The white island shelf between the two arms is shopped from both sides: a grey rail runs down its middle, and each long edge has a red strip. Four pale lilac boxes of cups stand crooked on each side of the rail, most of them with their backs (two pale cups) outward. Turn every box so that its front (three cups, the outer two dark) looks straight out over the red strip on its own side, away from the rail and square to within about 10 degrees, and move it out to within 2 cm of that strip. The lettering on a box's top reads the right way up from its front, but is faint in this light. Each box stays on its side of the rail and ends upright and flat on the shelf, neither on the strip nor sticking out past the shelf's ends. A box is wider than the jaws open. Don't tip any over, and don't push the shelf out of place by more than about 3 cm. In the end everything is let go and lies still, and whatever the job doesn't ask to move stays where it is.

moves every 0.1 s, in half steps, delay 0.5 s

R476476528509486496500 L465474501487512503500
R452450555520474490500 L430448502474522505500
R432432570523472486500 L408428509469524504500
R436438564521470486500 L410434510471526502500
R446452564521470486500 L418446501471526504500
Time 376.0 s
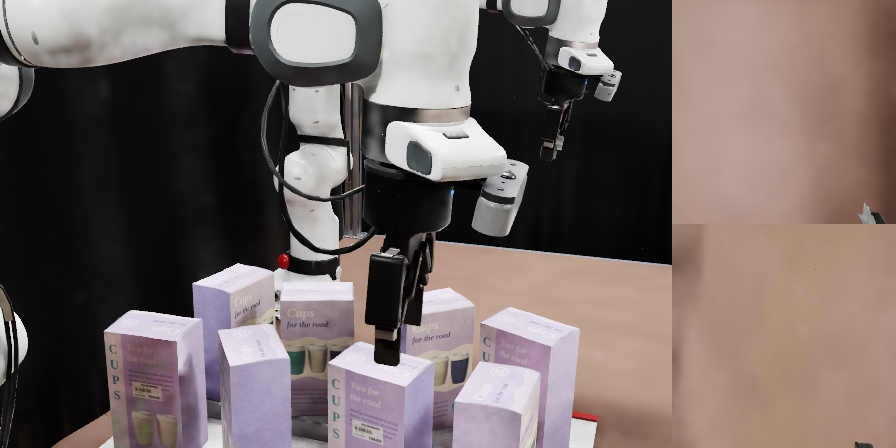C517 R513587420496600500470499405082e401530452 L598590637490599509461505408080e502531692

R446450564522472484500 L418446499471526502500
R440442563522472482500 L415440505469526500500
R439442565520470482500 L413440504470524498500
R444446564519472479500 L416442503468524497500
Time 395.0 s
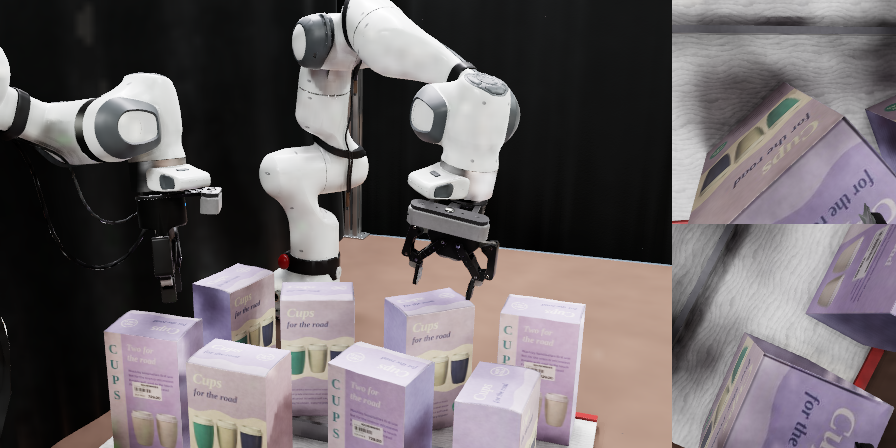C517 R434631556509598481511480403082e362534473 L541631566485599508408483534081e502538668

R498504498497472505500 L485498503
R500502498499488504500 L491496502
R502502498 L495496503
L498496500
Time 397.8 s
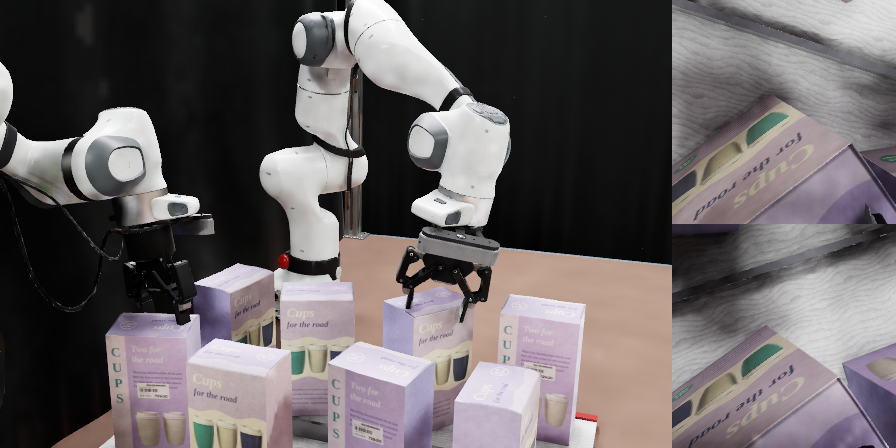C517 R431644557517598487575478438082e367532469 L538643568479598501402479506081e502537670

R473512490500462502500 L512510511502468500500
R474512486499462504500 L512510513502468498500
R476512487499462504500 L511510515500468498500
R477512485499462504500 L509510514500468500500
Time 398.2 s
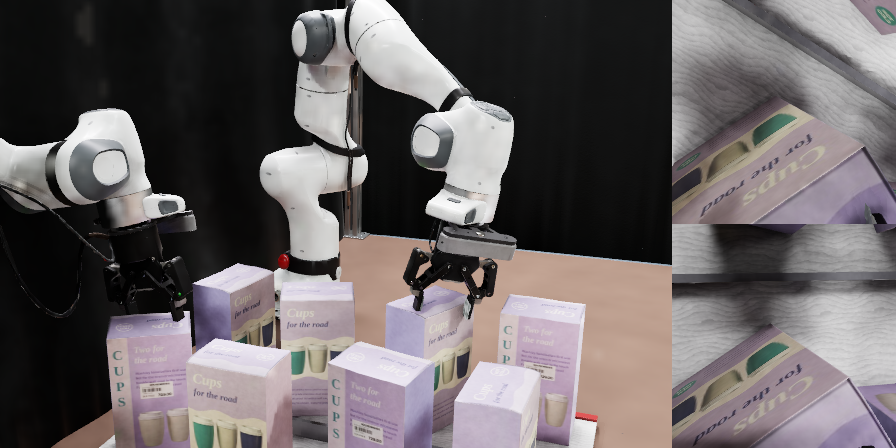C517 R426644559520598492591478465082e364532465 L541643569480598495404479479081e502536672

R477512483498462502500 L509510516502468500500
R477512481498462502500 L507510516502468500500
R480512479500462502500 L505510515502468498500
R480514477499462504500 L507510518502468498500
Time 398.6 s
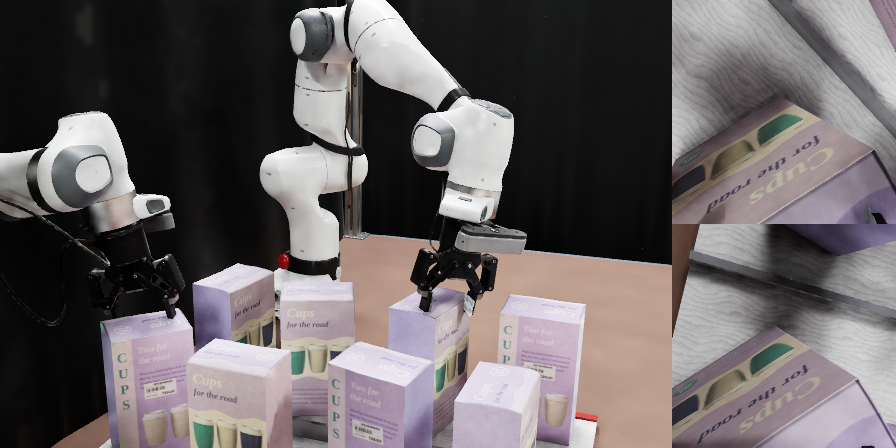C517 R423644559522598498597478489082e361533461 L543643570481598491411479459081e501535675

R483514476497462504500 L504510519502468500500
R484512476497462504500 L504510519502468500500
R485514474497462504500 L504512521502468500500
R485514472500462502500 L502512521502468498500
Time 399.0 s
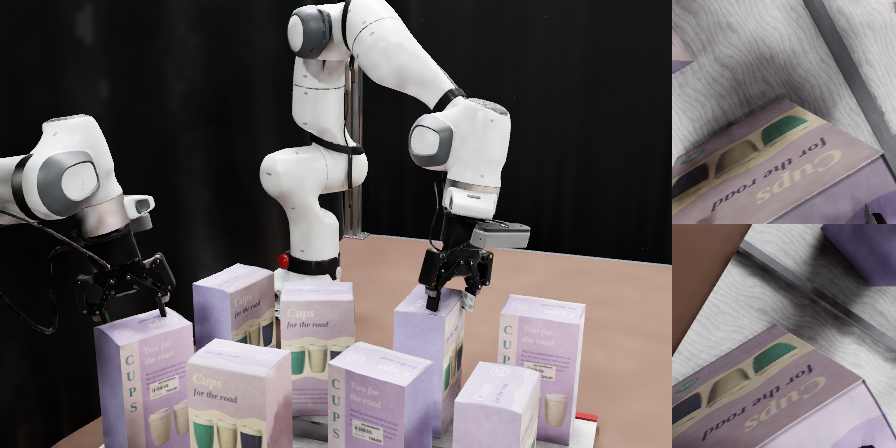C517 R419644557522597505595478521082e360533454 L545643572484598485426479436081e499533678

R487514473498462502500 L500512520502468498500
R488514471498462502500 L499512522502468500500
R492514470497462504500 L497512522502468500500
R494514470497462504500 L497512522502468500500
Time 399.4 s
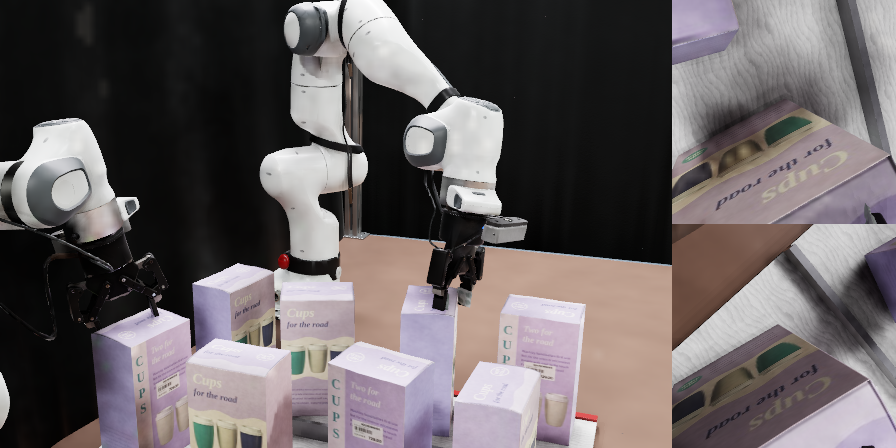C517 R416644554519598511586478547082e360534447 L546643575488598482444478420081e497532681

R496514471497462504500 L495512523504468499500
R496514471496462501500 L493512525504468501500
R496514469498460502500 L493512525504468501500
R497514467498460502500 L493512525502468500500
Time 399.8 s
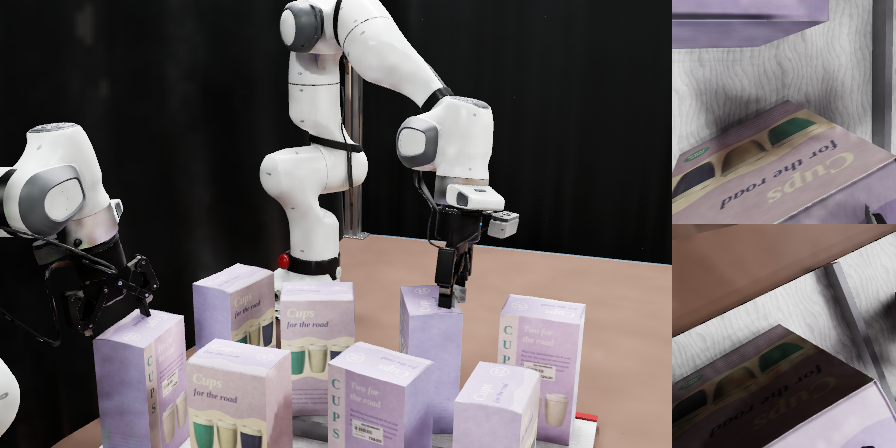C517 R415644551516597516569477569082e361534440 L547643578493598479466478409081e495531685

R501514467497462504500 L491512525502468500500
R503514468496462501500 L490512527504468501500
R503514468496462501500 L490512529504468501500
R503514466496460501500 L488512528504468501500
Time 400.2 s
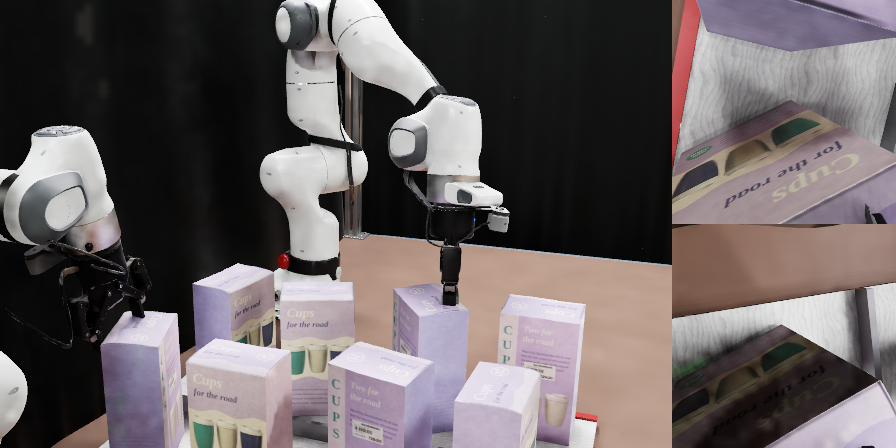C517 R415644548511597519549478584082e363535435 L546643581497598478487478403081e493530688

R503514464496460501500 L486512528502468500500
R505514464496462501500 L484512527504468501500
R507514465496462501500 L483512525504468501500
R507514465496460501500 L483512525504468501500
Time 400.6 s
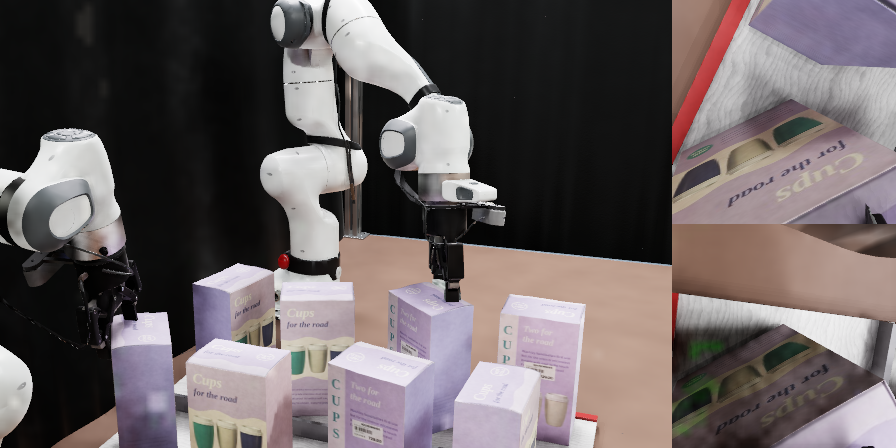C517 R415644544505597522520478595082e367536428 L546643585503597478514478404081e489529693

R509516465498464502500 L483512523504470501500
R508516469498470502500 L483512521504476501500
R508514473496476499500 L484512517504480501500
R509514475496478499500 L484512517504482503500
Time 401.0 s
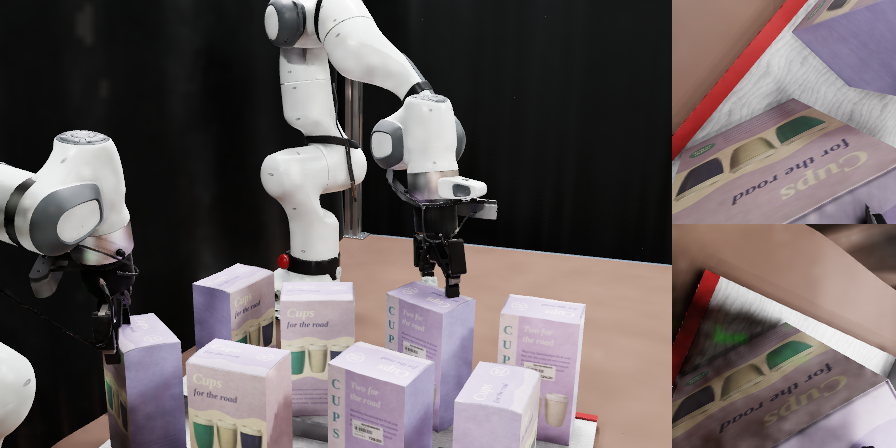C517 R416644540500598522495478597082e370537424 L544643589508597479535477409081e487529696

R509514475496478499500 L484510517504482503500
R509514475496478501500 L484510517504482501500
R509514477496482501500 L487512514504486501500
R506514483496490501500 L490512510504494501500
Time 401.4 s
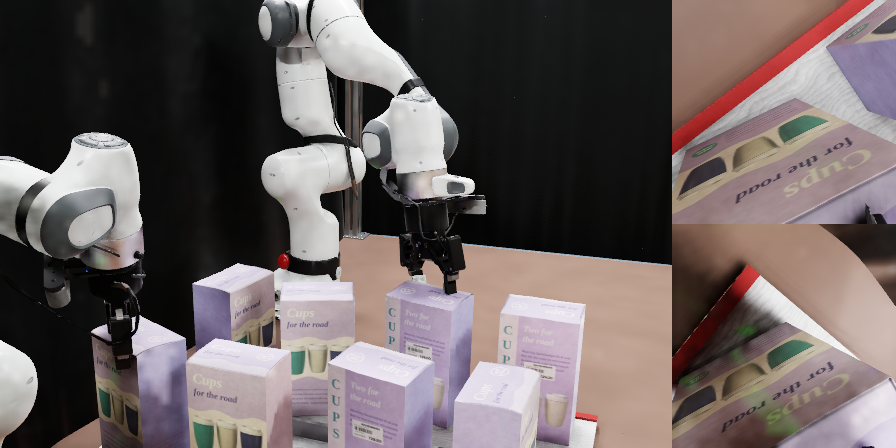C517 R418644535493597522468477592082e373538420 L542643592513597481555478420081e483529698

R505514487e513500497 L492512507
R502514488e511500498 L492512507
R502514488 L492512507
R502514488 L492512507
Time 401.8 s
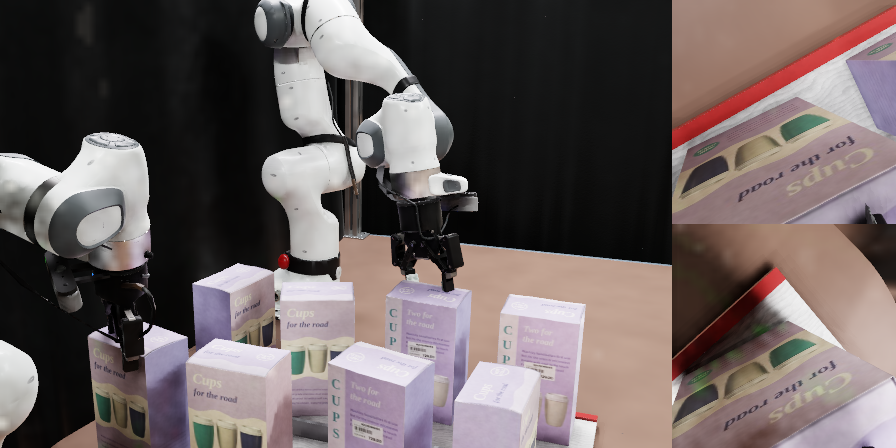C517 R419644533490597520455478586082e375538419 L540643594515597483565478428081e481529700

R502514488 L492512507
R502514488 L492512507
R502514488 L492512507
R502514488 L492512507
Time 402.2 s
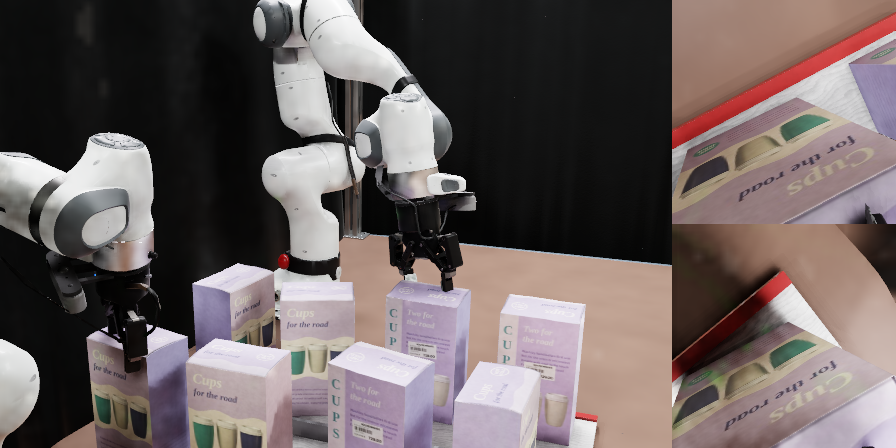C517 R419644532489597520452478585082e376538418 L540643594515597484566478429081e480529700

R502514488 L492512507
R502514488 L492512507
R502514488 L492512507
R502514488 L492512507
R505514485496492497500 L494482509504508503500
R510514482496482497500 L496452509504516503500
R511514478496478499500 L500426508502518502500
R508516481496488501500e538504485 L504450503500510500500
R510516482496484501500e549506482 L481482510504518503500
R513516478498474500500 L464494517506530501500
R509484477498490500500 L460484516504528501500
R502454482496510499500e501528455 L465484513502522500500
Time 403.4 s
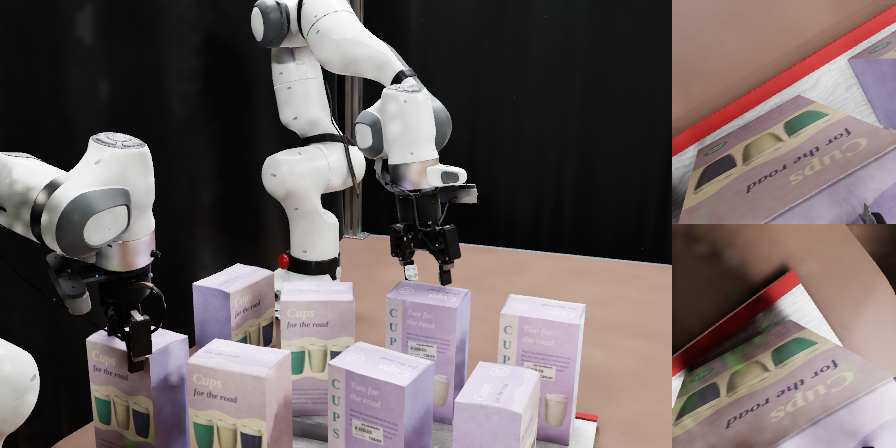C517 R420644532489598519447478582082e377538418 L539639595514598484562479425081e479529702

R497430487496518497500e501536445 L468496508504522503500
R493454496500510502500 L483498505504514503500
R520482484495516503500 L474494505502518500500
R544490474492530507500 L458492506504528501500
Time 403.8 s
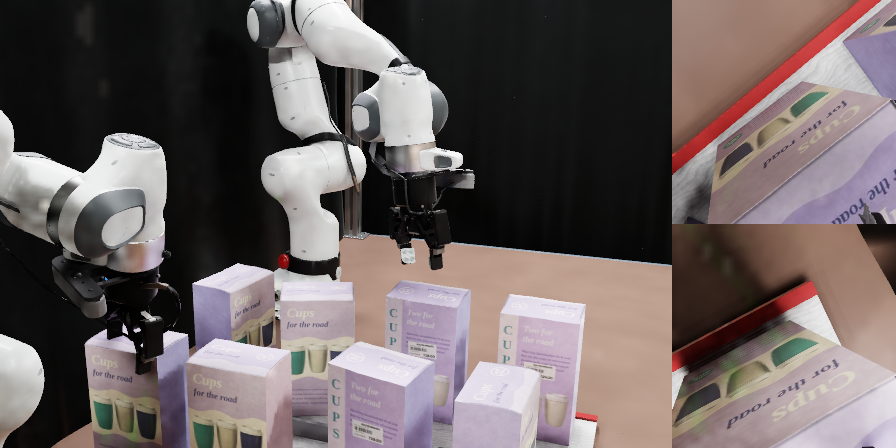C517 R422643529486597517436478574082e384540414 L535631598511598484548481414081e476530708

R561480472490536508500e493490515 L443494509504532503500
R557482479490536508500e503484523 L449494508504534503500
R562496488490534508500 L452498504504534503500
R563498491491534506500 L448498504504532503500
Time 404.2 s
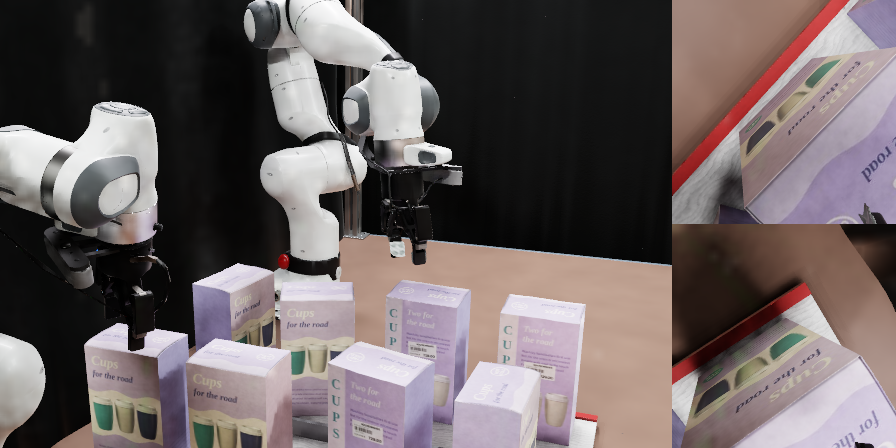C517 R422633527488598517445479581082e383545407 L530630600509598485536483408081e474530712

R565496491491536506500 L447498501504532503500
R562494495491536506500 L448498504502534502500
R562498497489534506500 L449500500502534502500
R564500497489534506500 L451500500502532502500
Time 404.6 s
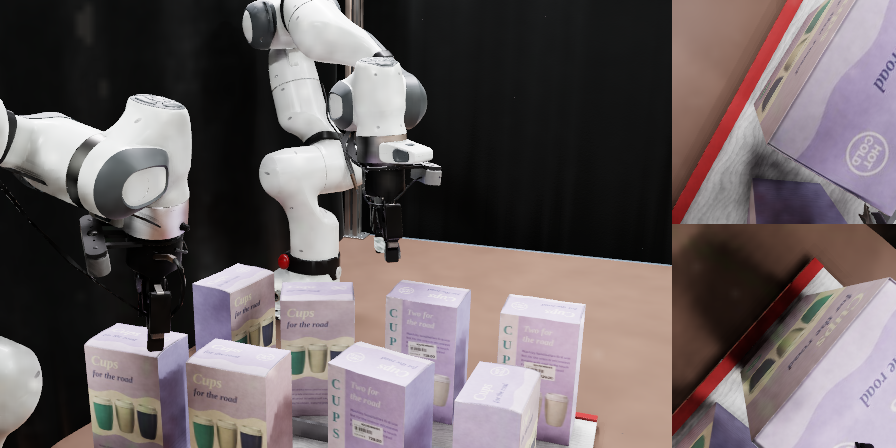C517 R432631522487598515466481592082e382543409 L521629601505599486516485402081e473531716

R564500499491536506500 L449500500502532502500
R563498501491536506500 L449498500502534502500
R563500501491534506500 L449498500502534502500
R563500503491534506500 L449500498501532504500
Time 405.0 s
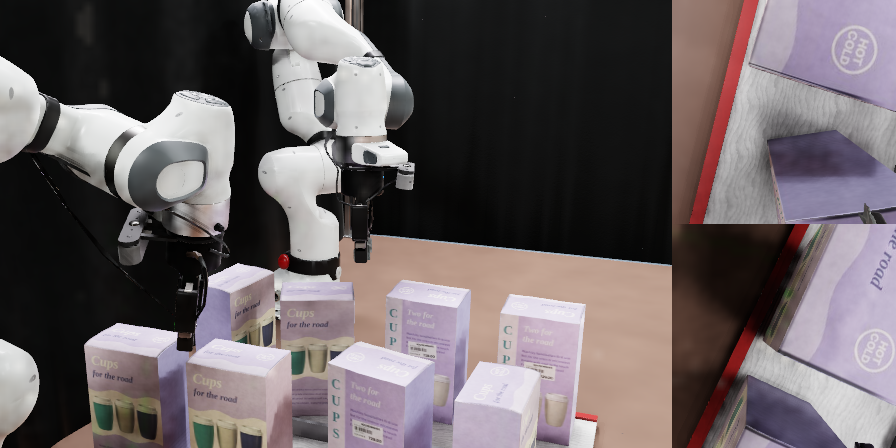C517 R447630520486598511497488599082e384536421 L508629601501599488488488401081e474532719

R563500503491536506500 L450500496501532504500
R563498503489536504500 L448500495501534504500
R562498505489534504500 L448500493499534504500
R562502507489534504500 L449500491499534504500
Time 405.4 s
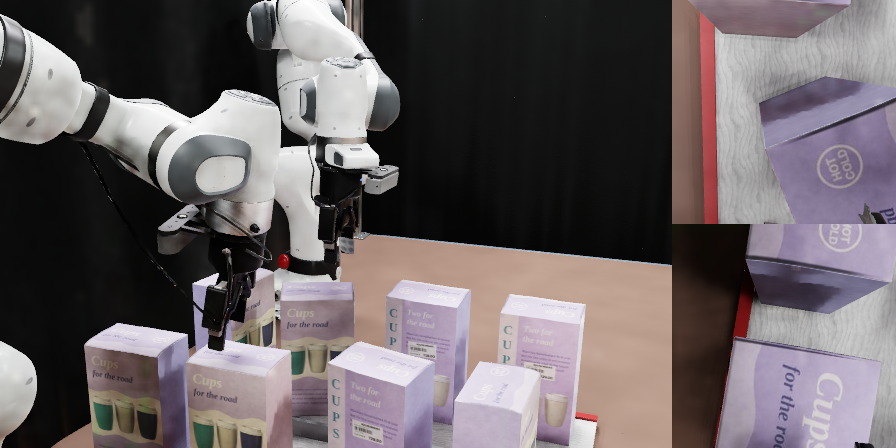C517 R461631520485599508525496597082e388531433 L498630601497599489464489407081e476532721

R564502505489536504500 L451500492499534504500
R564500507489536504500 L451502490499532504500
R563498509489536504500 L449502489499532504500
R563498509489536504500 L449500489499534504500
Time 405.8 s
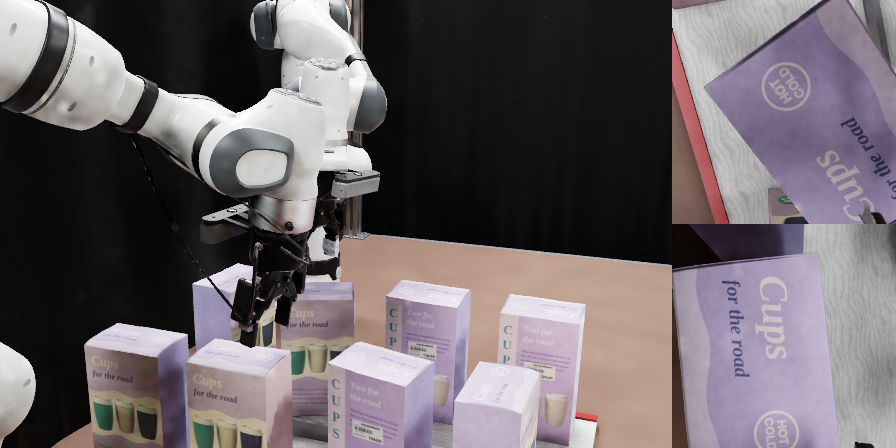C517 R474631521484599505550504587082e395529446 L487630601493599491442488419081e477532721

R563500511489534504500 L449500489499534506500
R563500511489534502500 L449500489497532505500
R559498510489532502500 L455500491497530504500
R547496510491528502500 L462498488497524504500
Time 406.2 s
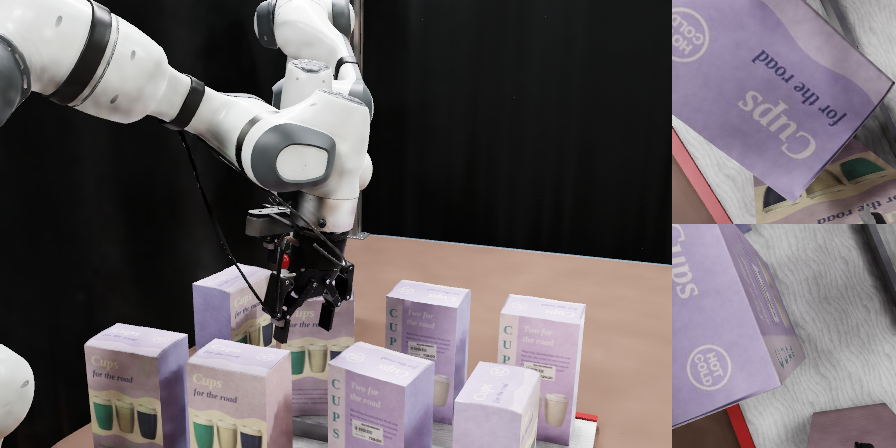C517 R488632522482598502572512569082e402530459 L476631599489599492424486436081e480531720

R537496510493522503500 L469500490499520504500
R520496504498510502500 L483500492500512502500
R516496503498508500500 L485500495500510502500
R516496503496512499500 L485498493500510502500
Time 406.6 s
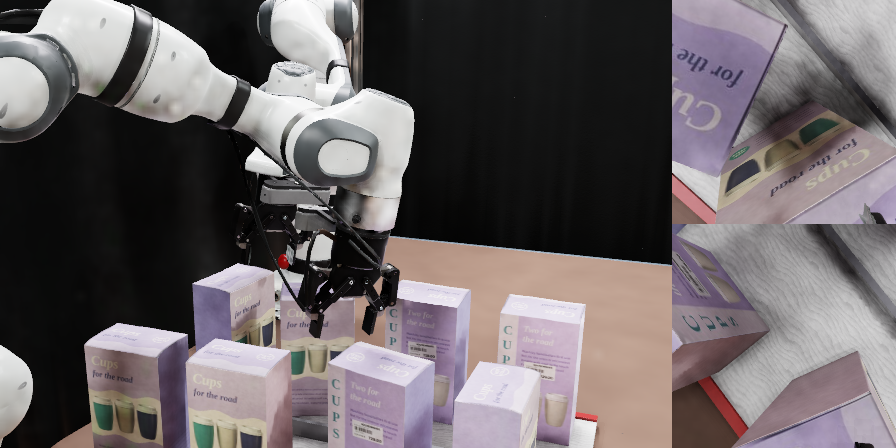C517 R501632524481598498587517546082e410533472 L466631598484599494411483457081e481530717

R522498504496512501500 L481498494500510502500
R517500506496508501500 L485500493500508502500
R516498503498508500500 L487498495500508502500
R512494502498508500500 L487500495500508502500
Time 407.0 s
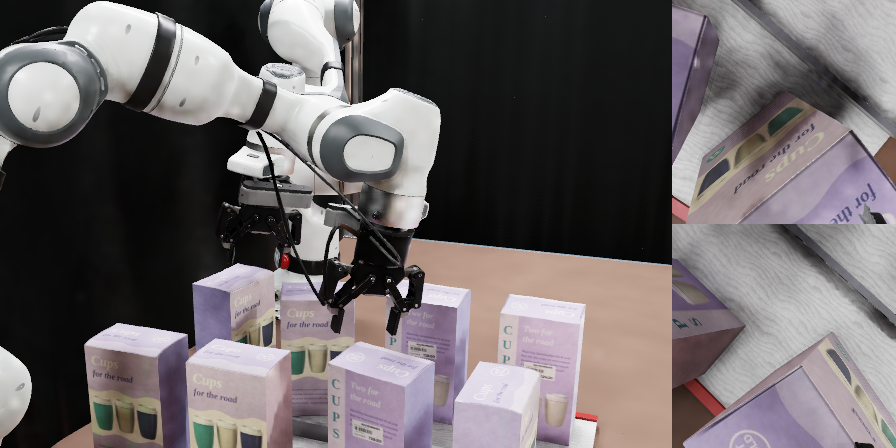C517 R508632526480598497592520533082e416537479 L461631597482598495407481469081e482530714

R512496500498508502500 L487498493500508502500
R514500503498506502500 L489500494500508502500
R508500502 L493500494
L496500497
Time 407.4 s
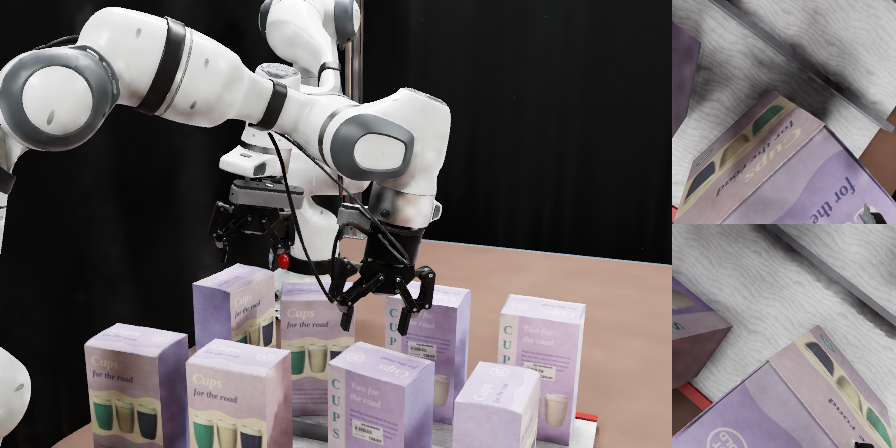C517 R511633527480598496594520526082e418539482 L458631596481598495405481474081e482530713

R498494500
R498496500
hold
hold
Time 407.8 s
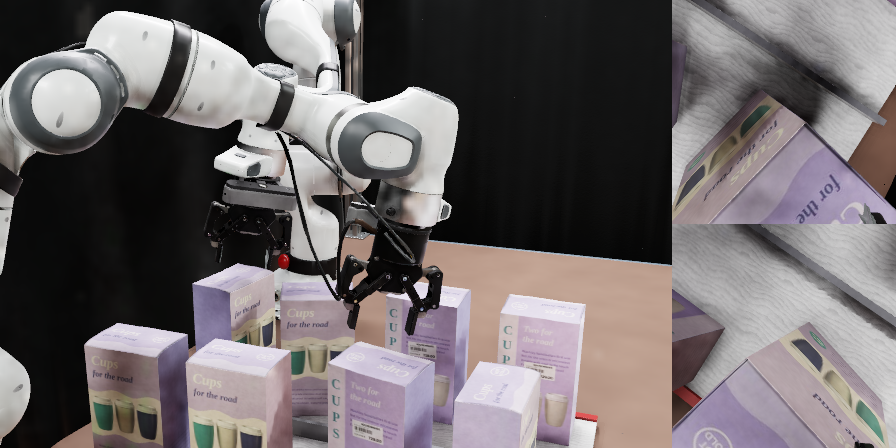C517 R514632527480598496596521521082e420541484 L456631595480598496404480479081e482530712

hold
hold
hold
hold
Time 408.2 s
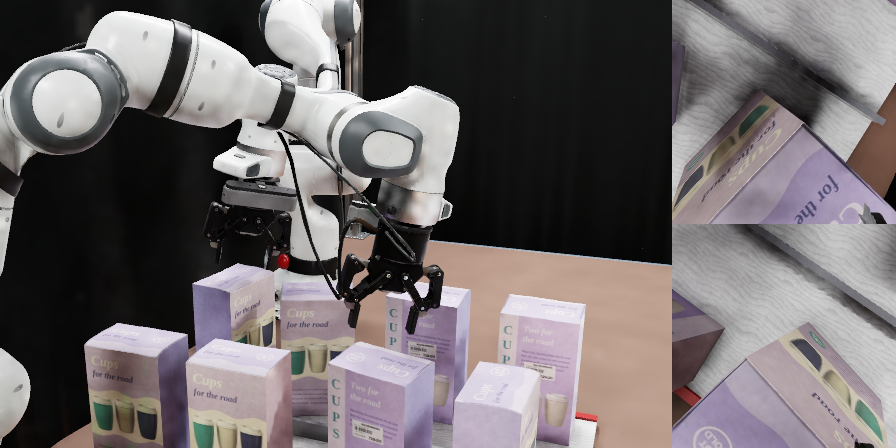C517 R514632527480598496596521520082e420541484 L456631595480598496404480480081e482530712

hold
R500530500 L500530500
R500560500 L500560500
R502568498 L498568498
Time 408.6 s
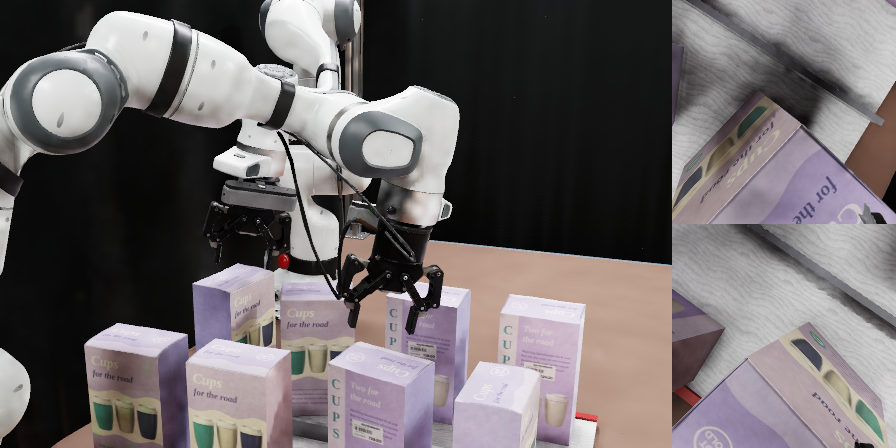C517 R514632527480598496596521520082e420541484 L456631595480598496404479480081e483529711

R504546501500504500500 L498546500498496500500
R502526500500508500500 L498526502498492500500
R501514496500516500500 L499516504498486500500
R501514494500522498500 L501514506498484498500
R508510493500530498500 L503512513500480498500
R513510495500536498500 L505512513500476498500
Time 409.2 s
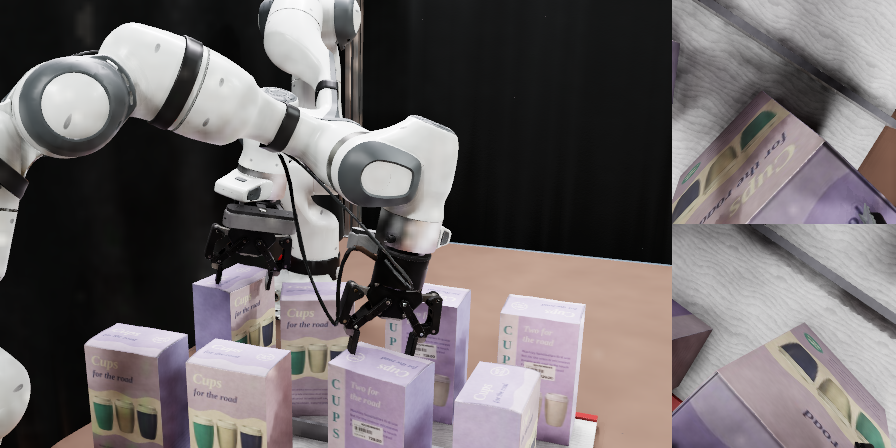C517 R514643527479598495596521520082e421542486 L456641595480598496404479480081e482529707

R518510492500538500500 L509512516500476498500
R522510490500538500500 L513512517500476498500
R523510488498538500500 L517512518500474498500
R521510486498538500500 L516512522500474498500
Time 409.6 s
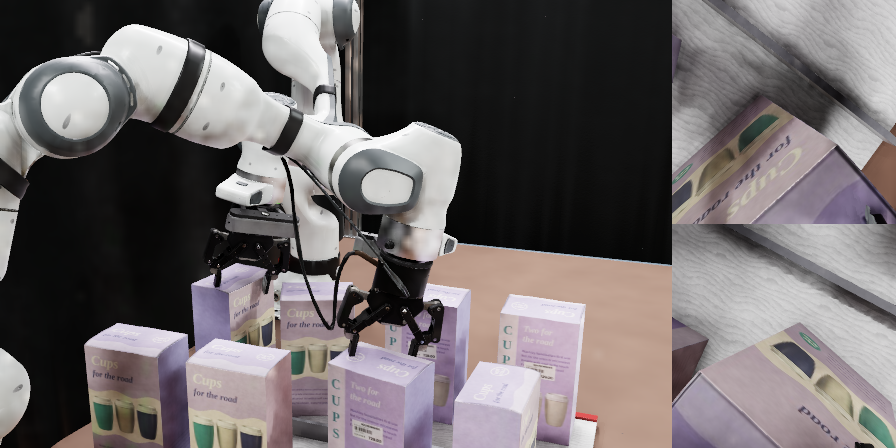C517 R514644526479598498597521507082e421542486 L455643595480598493407479470081e482529708

R519510486498538500500 L513512525501474496500
R518510483500538500500 L513512527502476498500
R516510481498538500500e505496487 L509512524502476498500
R514510481498538500500 L509512524502474498500
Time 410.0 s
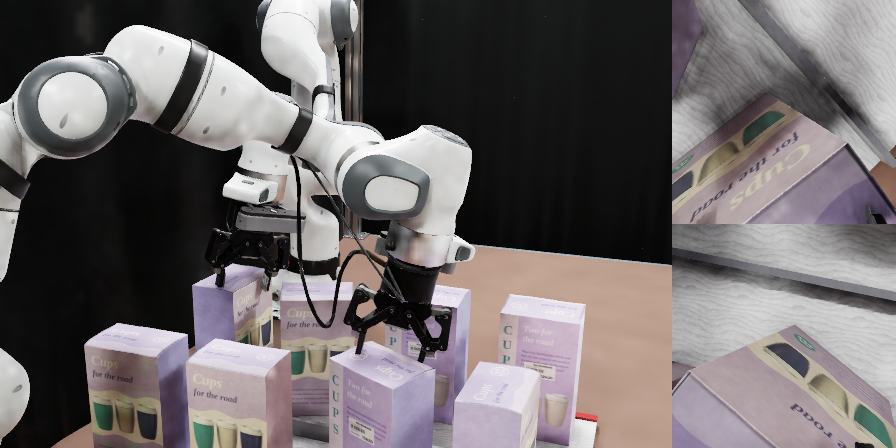C517 R517644524479598505595522479082e422542485 L456643597481598489414478454081e481530712

R510510480498538498500 L507512526502474498500
R508512479498538500500 L509512526502474498500
R504512480498538500500 L507512526502476498500
R504510478498536500500 L505512526502476498500
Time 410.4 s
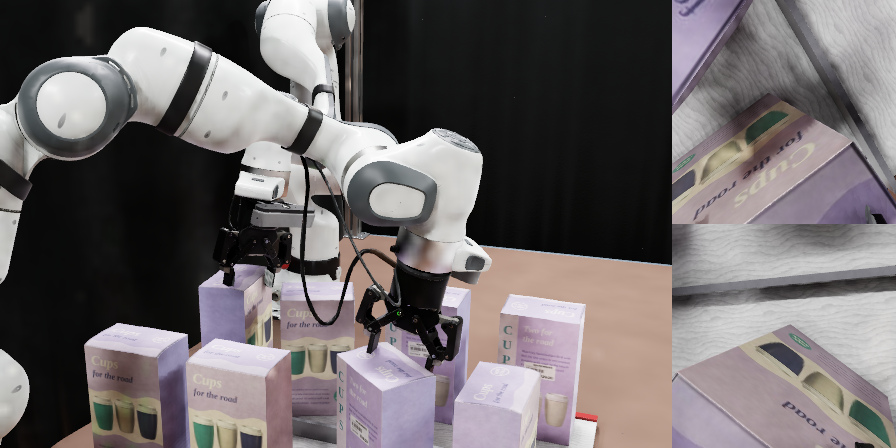C517 R520644522481598510587522456082e423543485 L458643599483598486423478440081e480530717

R503510478498536500500 L505512526502474498500
R501512478498538500500 L505512526502474498500
R499512477498538500500 L505512526503474496500
R496512479498538500500 L504512527502474498500
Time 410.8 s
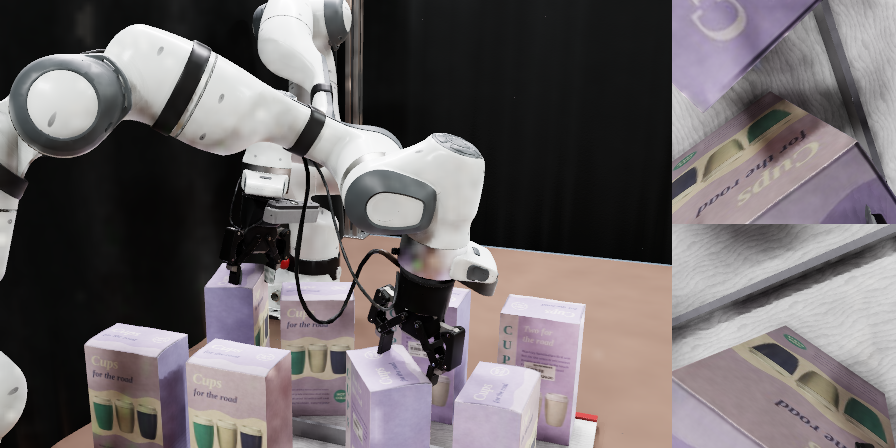C517 R523644519485598515568521430082e422541482 L459643602486598483437478425081e478532722

R494512478498538500500 L503512527502476498500
R494512478498538500500 L503512527502476498500
R490512478498538502500 L501512527502474498500
R490512478498538502500 L501512527502474498500
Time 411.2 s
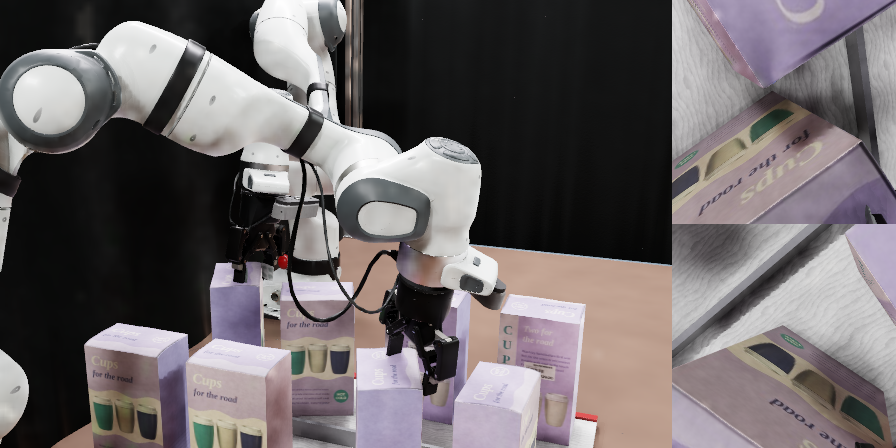C517 R524644515490598519546521414082e420539479 L460643605489598481453478415081e475534728

R488512479498538502500 L501512527502474498500
R486512481498536500500 L501512527502474498500
R484512478496536499500 L501512527502474498500
R482512480496538501500 L501512527502474498500
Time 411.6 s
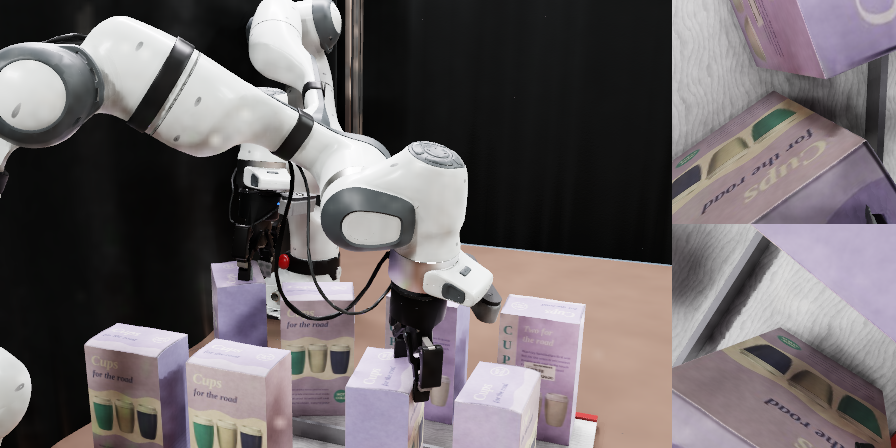C517 R524644512495598521523522405082e417537476 L460643608492598479467478408081e473536732

R479512481498538502500 L498512528504474499500e470524526
R479512483498538502500 L498512528504474499500e468524526
R479512481498538502500 L497512526502476498500
R477512483496536501500 L497512526502476498500
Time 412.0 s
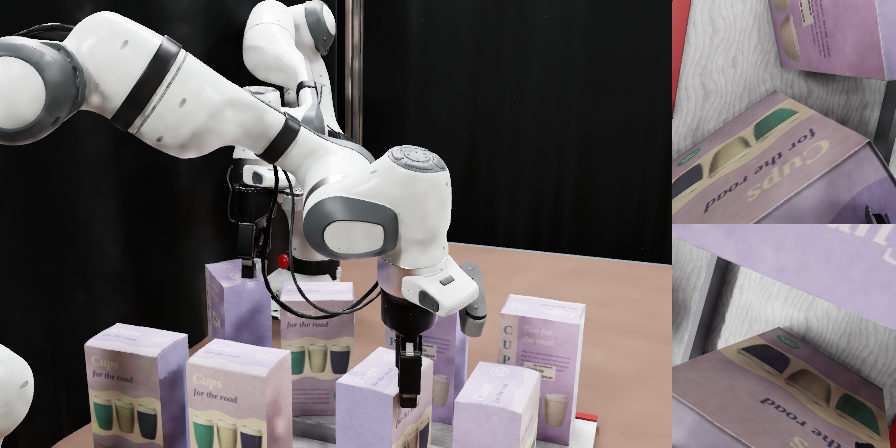C517 R523644509501597522495522403082e414535472 L459643611496597478485478404081e469539738

R477512483496536501500 L495512525502474498500
R473512482498538502500 L495512525504474499500
R473512484498538502500 L495512525504474499500
R471512484498538502500 L495512525504474499500
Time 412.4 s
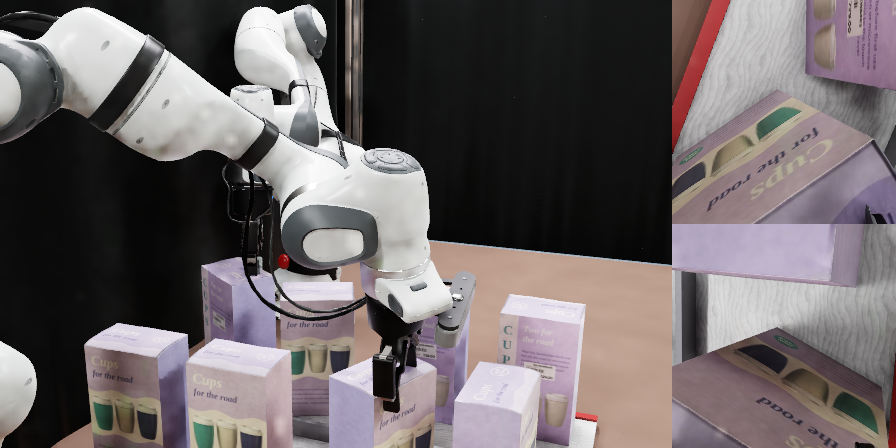C517 R520644505508597521464522410082e410532465 L459643615501598478506478403081e464544743

R470512486497538504500 L495512525502474498500e473530523
R468512485497538504500 L493512525502474498500e473532523
R468512485498536502500 L493512525502474500500
R466514487498536502500 L491512523504474501500
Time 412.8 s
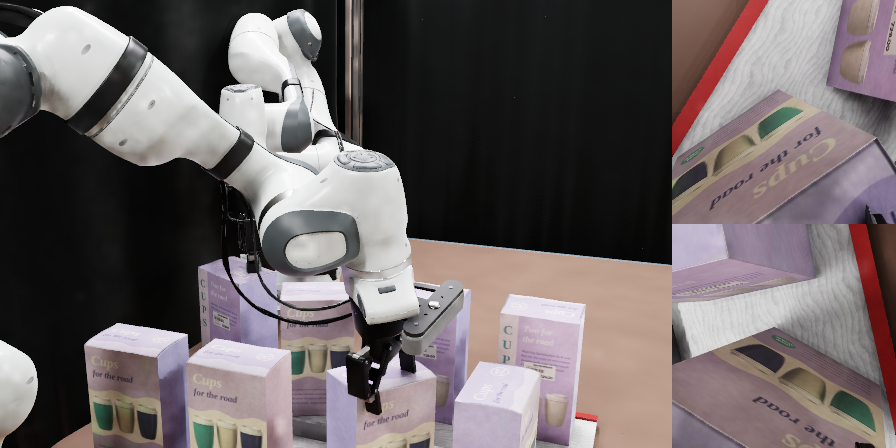C517 R518644503513598518442522421082e407531459 L458643618504598478521478405081e462547747

R466514489498534502500e477496493 L490512520504476501500
R469512492497530504500e480496500 L490512518504480499500
R473512494497524504500 L492512517502484498500
R472512496497522504500 L492512517502484500500e481522510
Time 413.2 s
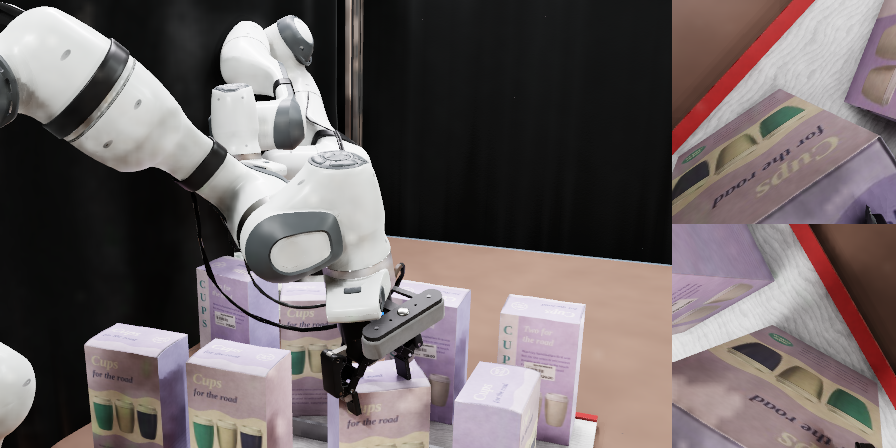C517 R513644500518598513420522444082e403530452 L456643622509598480541478411081e457553752

R473514494497522504500 L492512517502484500500e480522510
R472514496497520504500 L493512515502484498500
R476514497497516504500 L493512513504488499500
R480514498498508502500 L496512509504494501500
